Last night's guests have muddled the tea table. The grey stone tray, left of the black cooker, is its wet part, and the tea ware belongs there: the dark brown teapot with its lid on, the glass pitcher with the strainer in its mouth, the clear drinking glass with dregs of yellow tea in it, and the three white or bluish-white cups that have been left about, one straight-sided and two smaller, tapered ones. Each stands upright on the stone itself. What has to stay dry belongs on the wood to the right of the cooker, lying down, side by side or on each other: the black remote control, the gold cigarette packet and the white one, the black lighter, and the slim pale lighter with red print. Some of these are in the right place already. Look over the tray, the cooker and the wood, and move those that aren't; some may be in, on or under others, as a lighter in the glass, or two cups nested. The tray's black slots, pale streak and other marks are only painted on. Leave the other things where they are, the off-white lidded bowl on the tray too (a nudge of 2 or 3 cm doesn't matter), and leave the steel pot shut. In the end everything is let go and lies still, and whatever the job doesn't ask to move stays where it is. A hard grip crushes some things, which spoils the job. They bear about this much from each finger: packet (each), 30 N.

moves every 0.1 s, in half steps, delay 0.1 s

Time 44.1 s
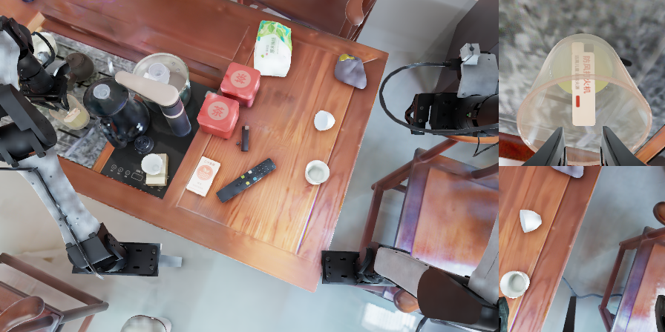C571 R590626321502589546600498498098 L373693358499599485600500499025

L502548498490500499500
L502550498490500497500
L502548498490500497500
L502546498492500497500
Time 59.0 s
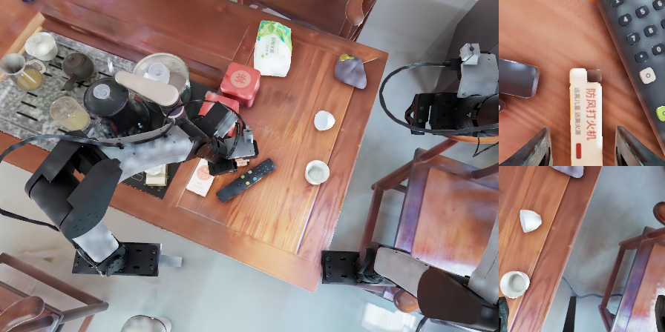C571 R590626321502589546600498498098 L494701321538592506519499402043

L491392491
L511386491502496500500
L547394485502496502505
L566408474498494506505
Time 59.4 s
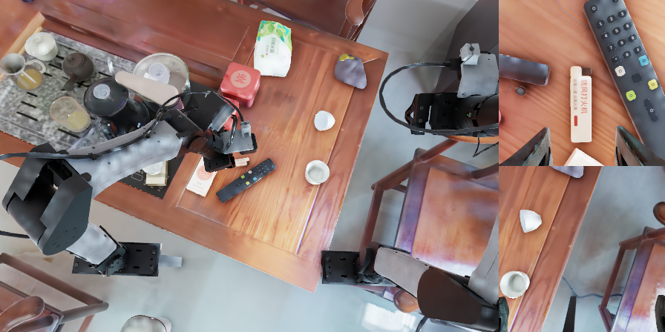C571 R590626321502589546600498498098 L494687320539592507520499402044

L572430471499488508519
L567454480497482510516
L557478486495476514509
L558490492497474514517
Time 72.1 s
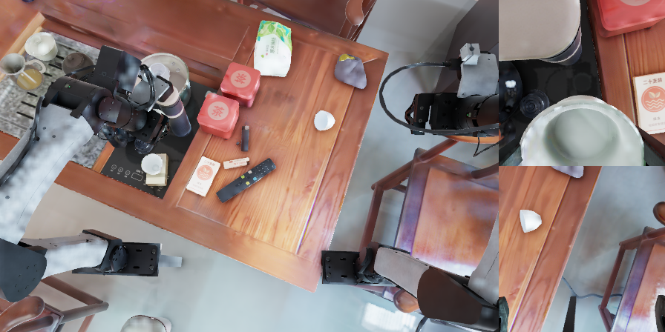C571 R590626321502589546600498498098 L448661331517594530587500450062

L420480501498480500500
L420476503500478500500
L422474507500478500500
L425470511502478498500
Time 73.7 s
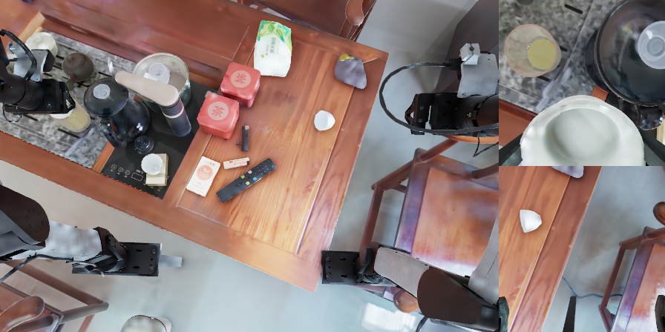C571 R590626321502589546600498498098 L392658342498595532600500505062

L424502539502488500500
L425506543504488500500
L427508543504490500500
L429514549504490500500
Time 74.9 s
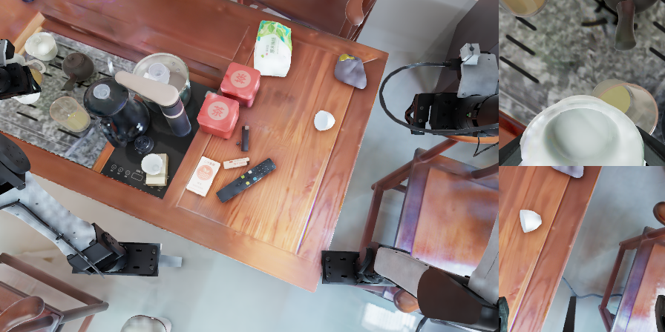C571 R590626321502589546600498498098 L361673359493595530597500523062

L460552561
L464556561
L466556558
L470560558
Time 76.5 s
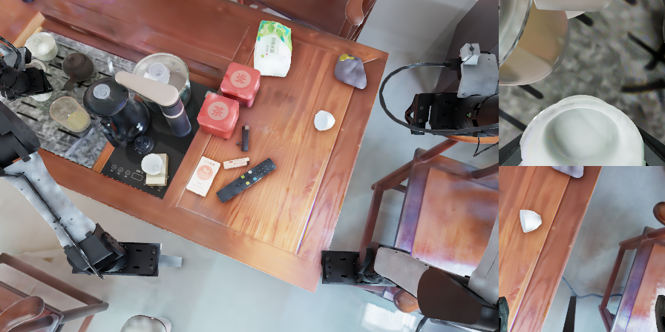C571 R590626321502589546600498498098 L348702378491594532597501523062

L508532505
L508534503
L508534503
L510532503
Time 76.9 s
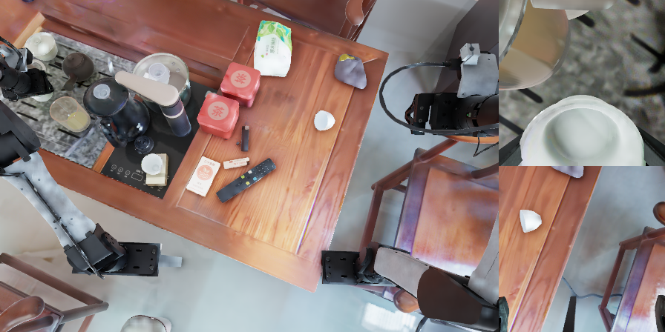C571 R590626321502589546600498498098 L347703378491594533597501523062

L508530503
L510528503
L508528503
L508526503498500496521
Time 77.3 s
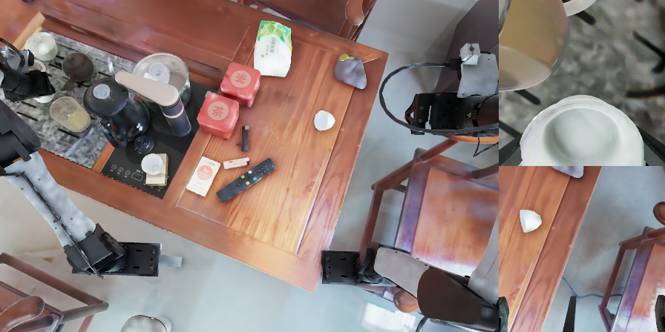C571 R590626321502589546600498498098 L347705378491594533597501523062

L510524503498500496521
L510522501498500496513
L510522501
L510522501
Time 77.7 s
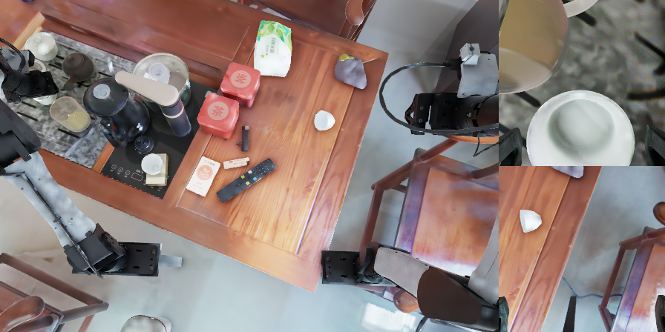C571 R590626321502589546600498498098 L347705379491594533597501523082

L510522499496500496500
L510516499
L508504501
L504494502
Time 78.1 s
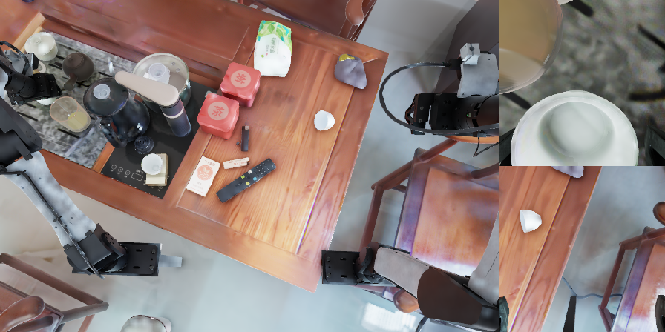C571 R590626321502589546600498498098 L348709378492595532597500523082

L500492502
L498494500
L498494500
L498492500
L498492500
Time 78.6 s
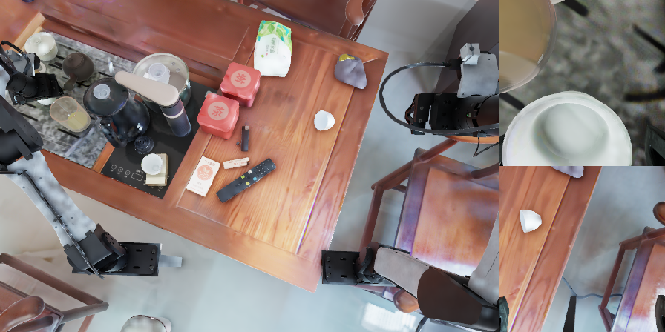C571 R590626321502589546600498498098 L349709378493595531597500523082

L498494500
L496494502
L496494502
L498494502
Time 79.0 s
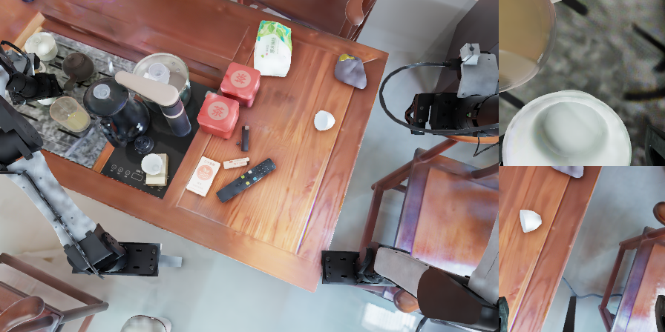C571 R590626321502589546600498498098 L349709378493595531597500523082

hold
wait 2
L496480496500500500509
L493462492500500500509
L489436489500500500505
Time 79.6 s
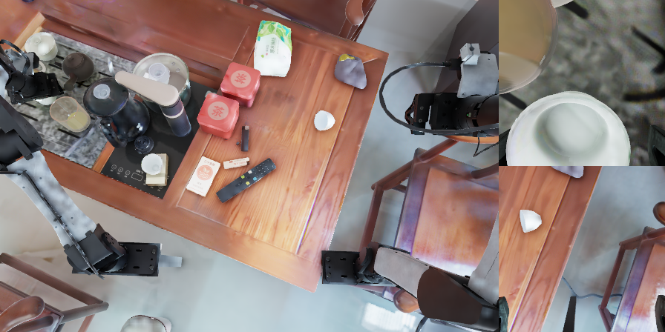C571 R590626321502589546600498498098 L349708378493595531597500523088

L489412487
L492398466504498502500
L492390444504496502500
L503394426506494502500
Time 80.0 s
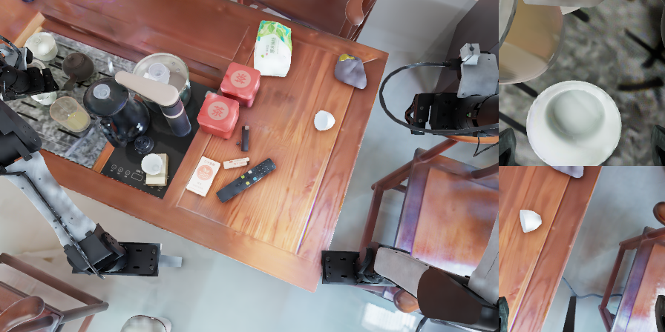C571 R590626321502589546600498498098 L348700376493595530597499524090

L511408421506496504500
L517432429506496504500
L524448436506498504500
L528454440508500505500
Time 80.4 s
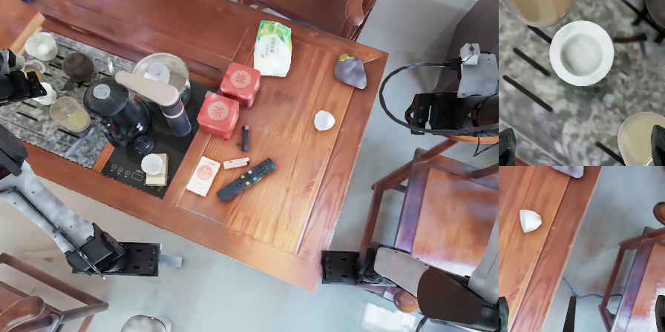C571 R590626321502589546600498498098 L351688364492595530596499528090

L532456436510500505500
L534452438513500507500
L536452441515502509500
L540456443515502509500
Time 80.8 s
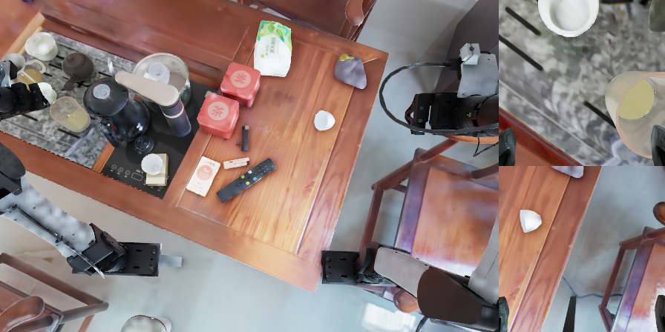C571 R590626321502589546600498498098 L358683352492595531596498529090

L546462445513504507500
L551468447513504507500
L553470448513506507500
L559474448512508505495
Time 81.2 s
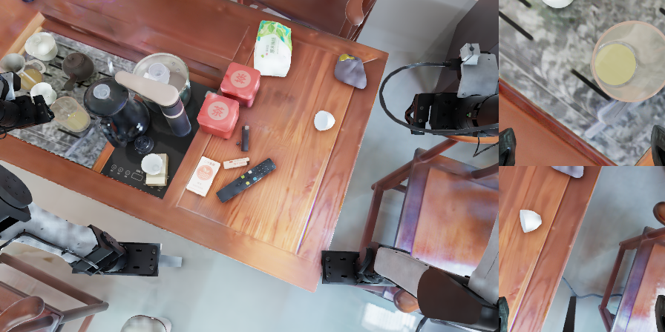C571 R590626321502589546600498498098 L366679341491594534596499529090

L561476450512510505495
L565480454512512505500
L571484455510514505500
L573486457510516505500
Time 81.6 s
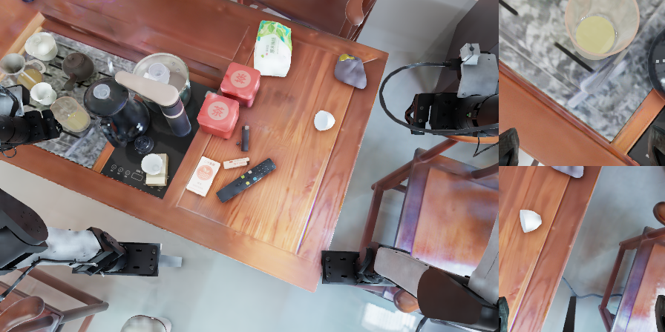C571 R590626321502589546600498498098 L376675331491592538596499527086

L571488457508516505500
L575490457508520503500
L577496453506522502500
L581500450504524500500
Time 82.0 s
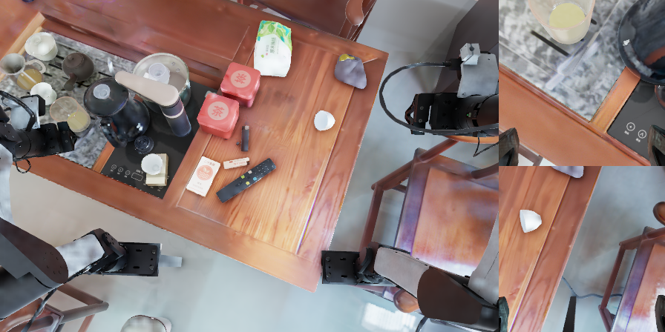C571 R590626321502589546600498498098 L388673325491590543598500520086

L585506452502528500495
L589508454500532500495
L589512454498534500500
L589516458498538500500
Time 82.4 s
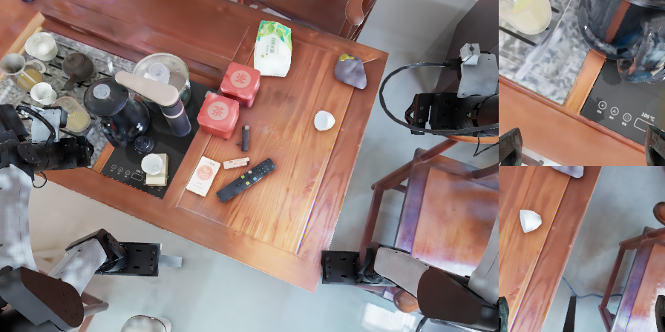C571 R590626321502589546600498498098 L401672318497589546600500506082

L590518460498540500500
L578520467498536498500
L578522471498540498500
L580526475498544500500
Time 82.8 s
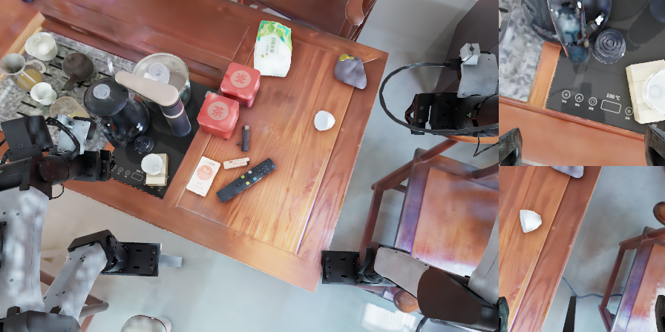C571 R590626321502589546600498498098 L414673314506588547599500487082

L565524480498536500500
L565528486498536500500
L561528490500536500500
L556528494500534502500
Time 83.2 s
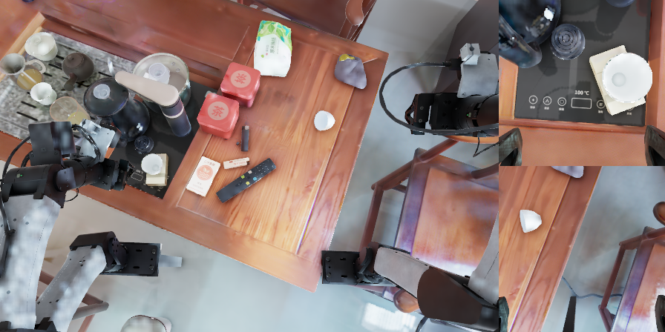C571 R590626321502589546600498498098 L424675311514589544595499470082

L546528503502528502500
L537526510504522502500
L533526512506518502500
L521520511506512500500
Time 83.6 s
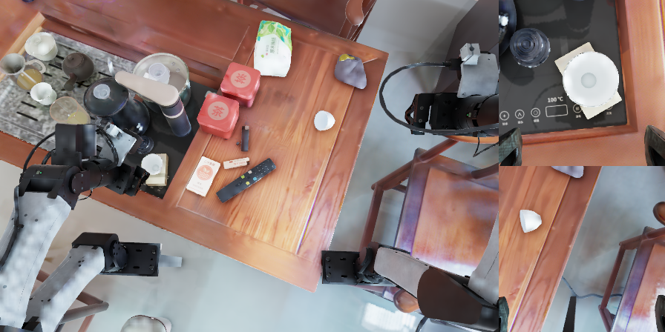C571 R590626321502589546600498498098 L434679310522590538589498454082

L515518513506510500500
L511518513506508500500
L513520511506508500500
L513518509506508500500
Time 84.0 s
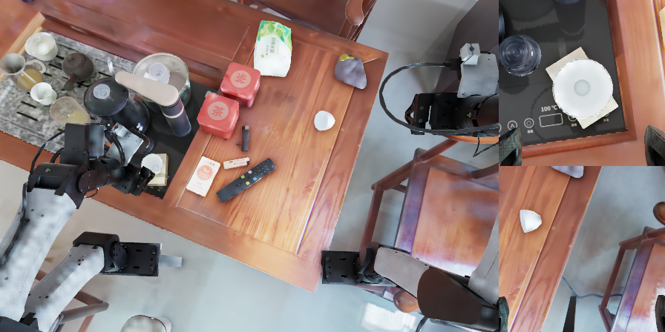C571 R590626321502589546600498498098 L436682311523590538587499451082

L513518511506506500500
L511520511504506500500
L509520511504504500500
L505514508
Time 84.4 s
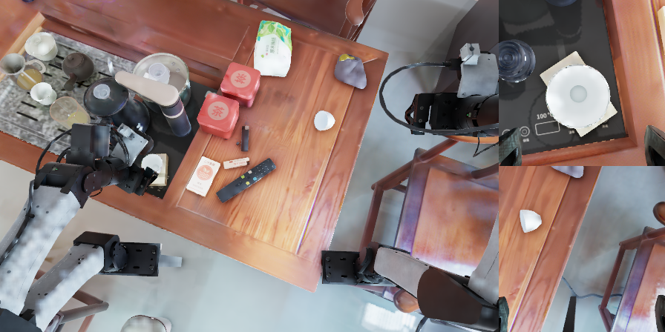C571 R590626321502589546600498498098 L437684312524589538586499449082

L504508506
L504506504
L502506502
L502508502
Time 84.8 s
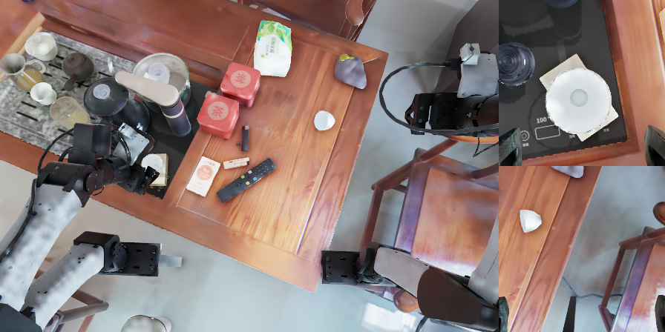C571 R590626321502589546600498498098 L438685313524589538586499448082

L502504502
hold
hold
hold
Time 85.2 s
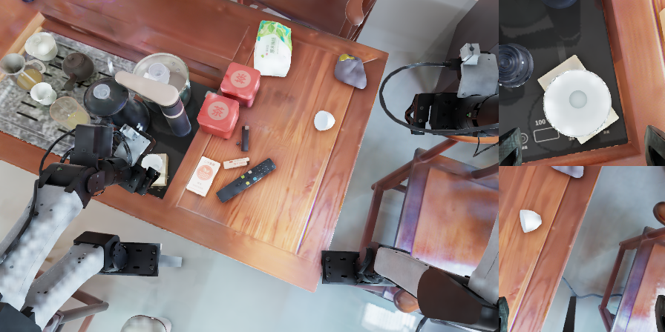C571 R590626321502589546600498498098 L438686313525589539585499448082

hold
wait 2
L501514508
L503530516
L508546524
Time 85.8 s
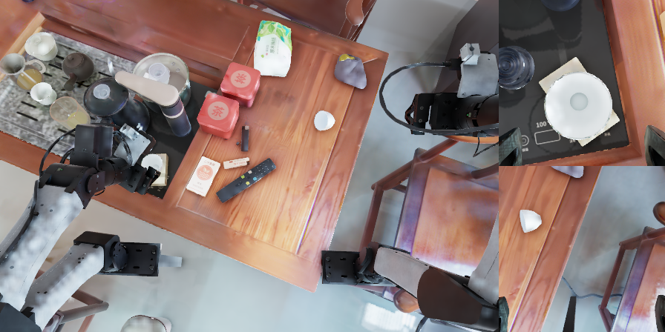C571 R590626321502589546600498498098 L438686313525589539585500448082

L512554529
L512542531504500502495
L510528533506498502495
L506514530508496499494
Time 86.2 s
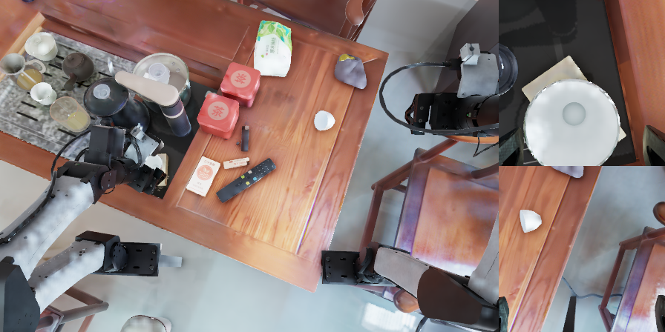C571 R590626321502589546600498498098 L440695315525590536584498446079

L502510524506496500494
L499508514504496500494
L499506510502498502494
L496504506500498502494
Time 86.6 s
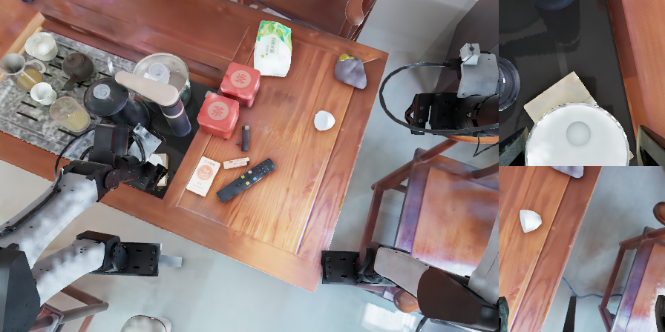C571 R590626321502589546600498498098 L441696318525589539585499447071

L496504502498498502494
L496504502498498502494
L496504502498498502494
L496504502498498502494
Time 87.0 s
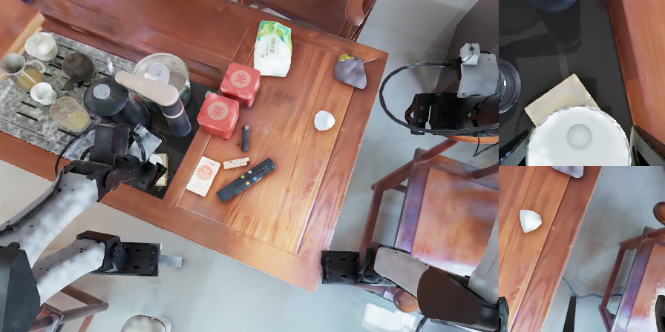C571 R590626321502589546600498498098 L441697318525589539585500447062

L498500502500498502494
L498498504502498500494
L500498504502498500494
L500498502502500500494
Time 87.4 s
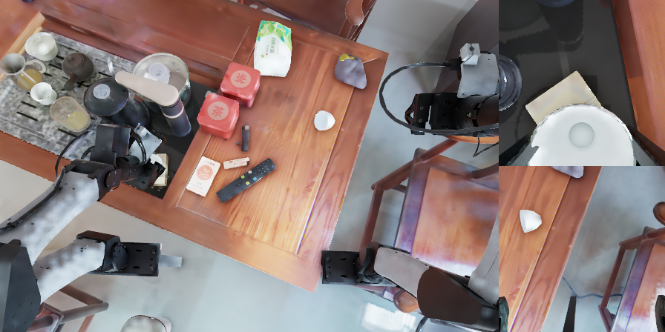C571 R590626321502589546600498498098 L440697318524589539585500447054

L500498502500500500494
L500498500500500500495
L500498502500500500495
L502486504500500500507
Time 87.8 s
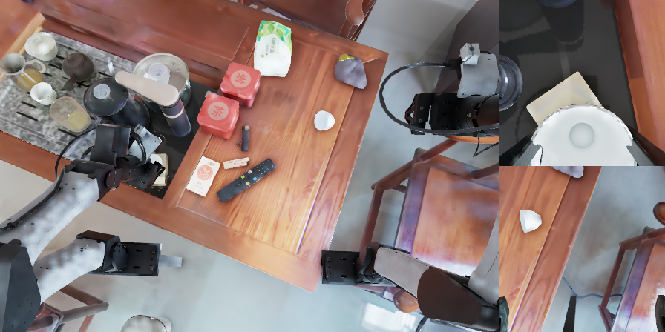C571 R590626321502589546600498498098 L440697318524589539585500448053

L502472506
L498448506
L494428506502498500500
L472422494500488500500
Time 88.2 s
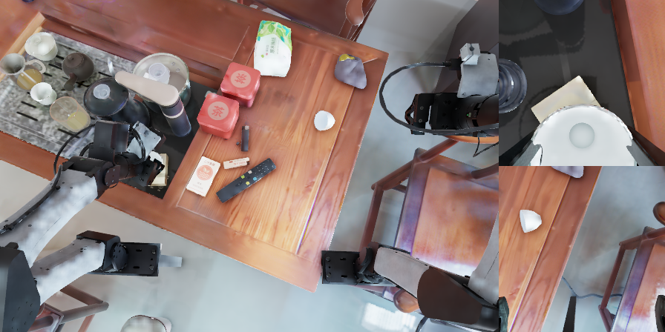C571 R590626321502589546600498498098 L441693320524589540585500448053

L448430475496480500500
L434452466492474501500
L437470464490474501500
L452482467490480501500
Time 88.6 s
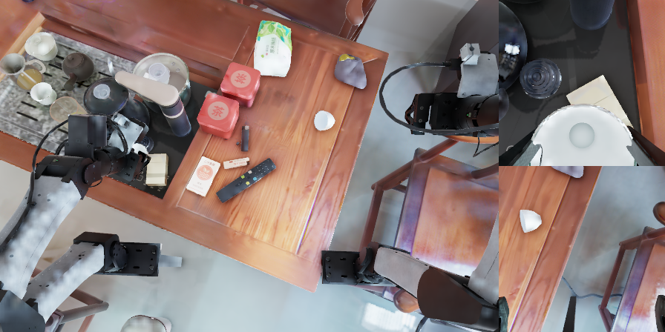C571 R590626321502589546600498498098 L433682319520587545591502458053

L462486474492484499500
L471484482496488498500
L477484489498492500500
L482484493500494500500
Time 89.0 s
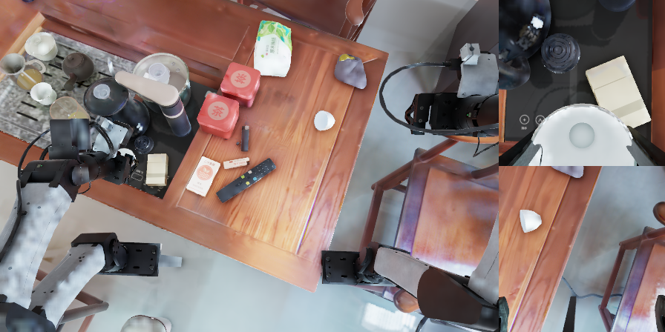C571 R590626321502589546600498498098 L427681316515589544595500467053

L484482495500494500500
L482482495500494500500
L482482495502494500500
L482482495502492500500
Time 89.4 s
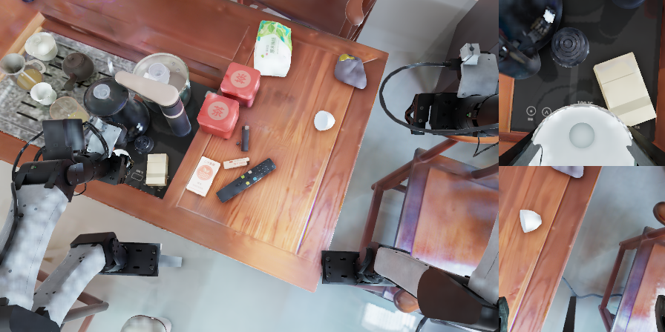C571 R590626321502589546600498498098 L424680315513589544596500472053

L488484497
L494488498
L496488498
L498488500
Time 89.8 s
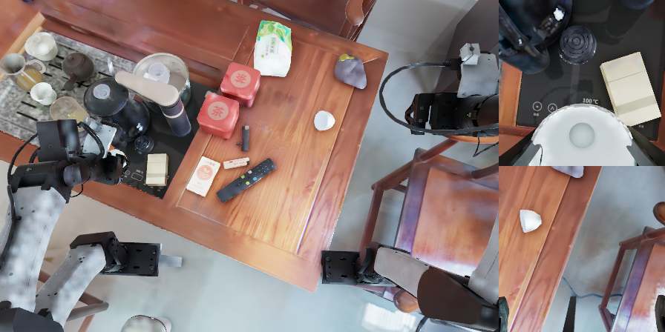C571 R590626321502589546600498498098 L423680315511589544597500475053

L498488500
L498488500
L498490500
L500494498
hold
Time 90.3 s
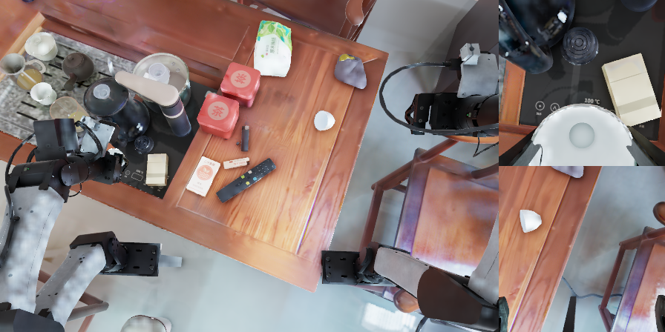C571 R590626321502589546600498498098 L422678315511589545597500475053

hold
hold
hold
hold
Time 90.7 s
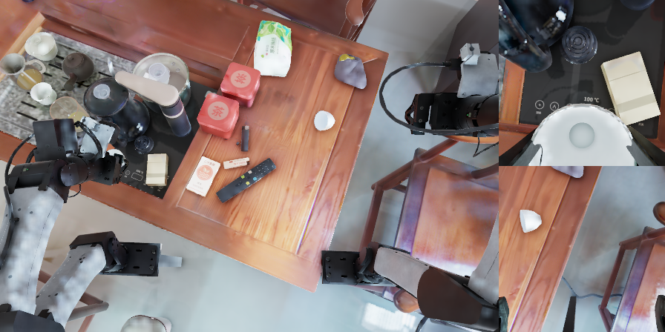C571 R590626321502589546600498498098 L422678314511589544597500475053

L482496501500492500500
L464492500500482500500
L436490502500470500500
L424490503500462500500
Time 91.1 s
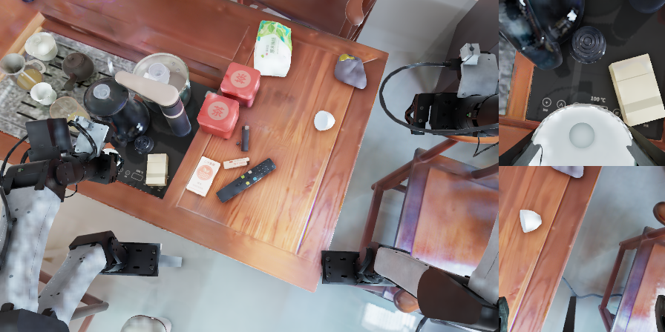C571 R590626321502589546600498498098 L418677315509589546598500481053

L440494502498470498500
L441500510496472498500
L433502519496472498500
L429504521498470498500
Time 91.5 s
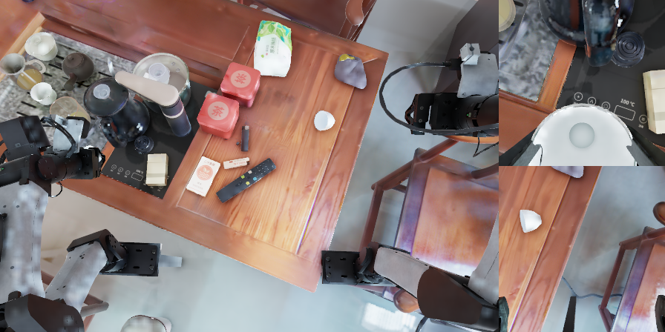C571 R590626321502589546600498498098 L407676316501589546600500499053

L424502531500472500500
L423500541504474502500
L419500550504474502500
L417502554504474504500
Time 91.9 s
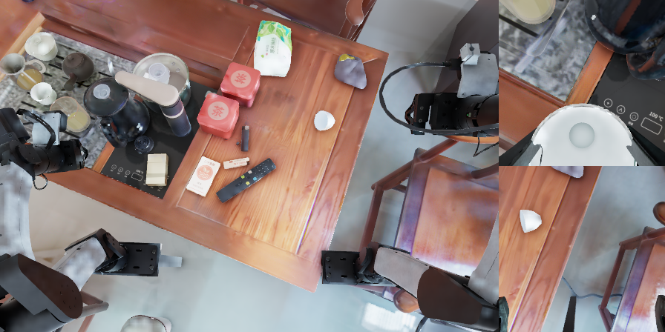C571 R590626321502589546600498498098 L396676319495590544599499513053

L418504556504476504500
L417504554504478504500
L415506552504478504500
L413506552502478504500
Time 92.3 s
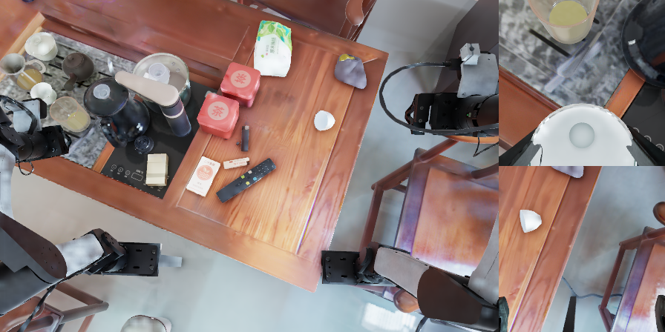C571 R590626321502589546600498498098 L384677327491590543597498523053

L415508550502480504500
L415512552502480504500
L417518550500482504500
L421520549500482504500
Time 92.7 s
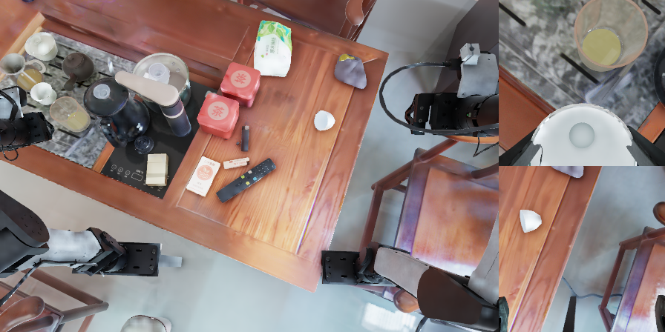C571 R590626321502589546600498498098 L371677335487589543595499531053

L421524551500484504500
L421526551500484504500
L421526551500486502500
L421528549500486502500
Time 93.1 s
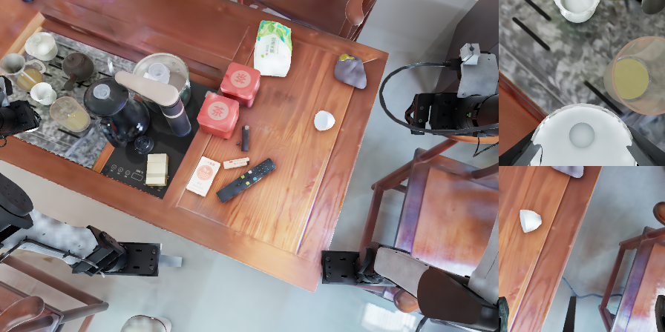C571 R590626321502589546600498498098 L360680343485589543593499536053

L421530549500486502500
L425532547498488502500
L427536547498488500500
L427540547496488500500
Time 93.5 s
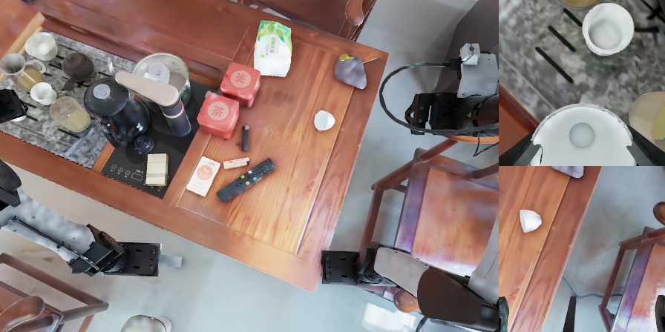C571 R590626321502589546600498498098 L348682352482588543592500539053

L433542541496488498500
L434548538494488496500
L436552536494490496500
L440554534492490497500
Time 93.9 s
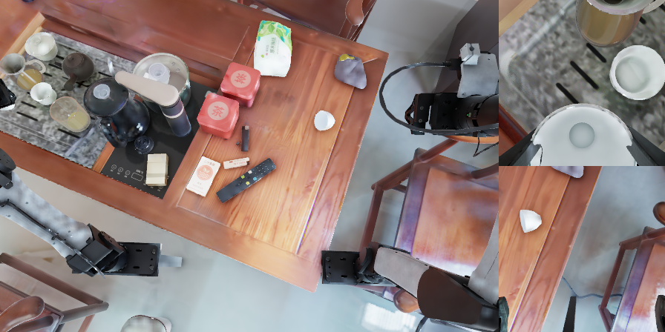C571 R590626321502589546600498498098 L336685361479587544591500542053

L444560530492490495500
L448564528492490495500
L455566521492490495500
L465568514492490495500
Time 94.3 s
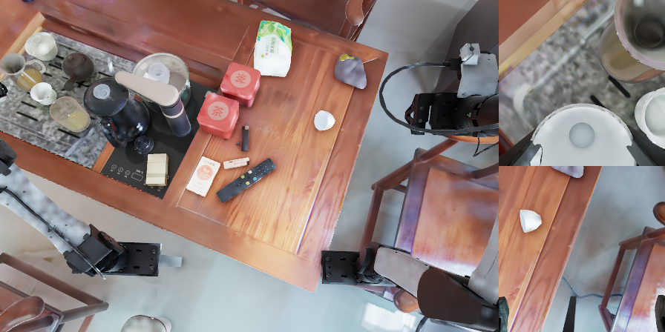C571 R590626321502589546600498498098 L325690369478587545590501543053

L478566503489492493500
L486562501492492495500
L494558494492494495500
L499556492492494495500
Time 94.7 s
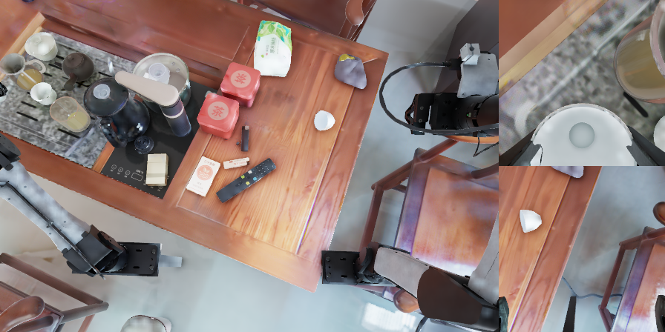C571 R590626321502589546600498498098 L321695372478587543590500544053

L497552492494494496500
L497550492494494498500
L498550494496494498500
L497552492496494498500
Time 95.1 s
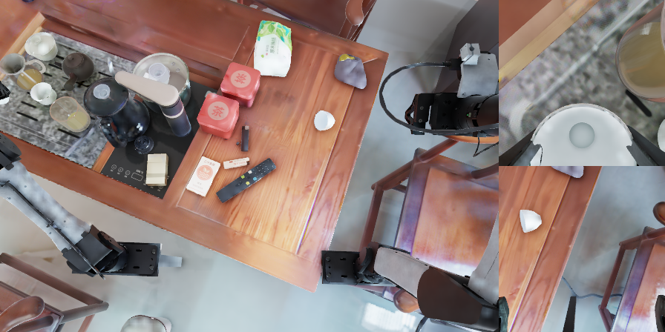C571 R590626321502589546600498498098 L321697371479588543590500544053

L499556492494494496500
L499556492494494496500
L499556492494494496500
L497556492494494498500
